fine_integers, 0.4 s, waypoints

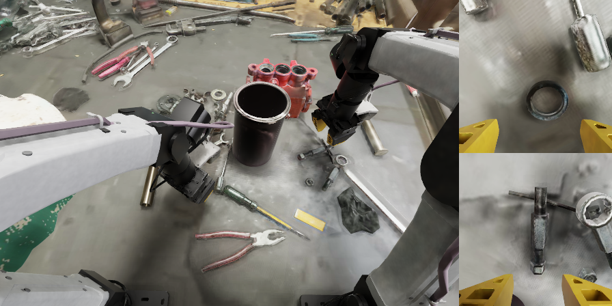R 387 -231 97, 2 -4 -100, -91 -41 0, 35. L 253 108 54, 12 -8 -99, -55 -83 0, 59. Camera 33 21 546, 54 -1 -84, 2 -100 2
38725,-23104,9675,26186,-16928,677,3519,25312,10829,5432,29611,-8972,2137,5880

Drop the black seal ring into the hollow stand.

39119,-23472,6552,25932,-17543,-237,3600,24793,10448,3093,29598,-9329,1710,5984
